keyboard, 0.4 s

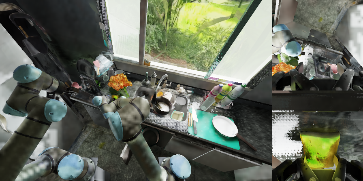R -224 928 698, 23 74 63, -94 0 34, 69. L -422 559 463, -1 90 43, -100 0 -2, 88. Camera 959, 0 75 66, 100 0 0

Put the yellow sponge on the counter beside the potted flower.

R> d1 f6 w3 z18
